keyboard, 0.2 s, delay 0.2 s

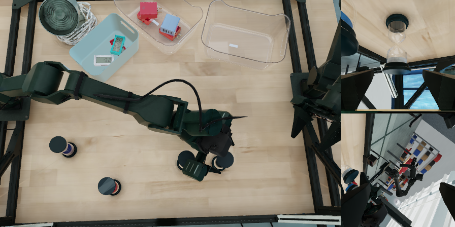R 324 690 132, -57 29 -77, 34 -77 -54, 79. L 147 800 107, 68 64 -36, 47 0 88, 79. Camera 909, 1 96 27, 100 -1 0

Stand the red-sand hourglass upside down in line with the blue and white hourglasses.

L> a2 r3 w2
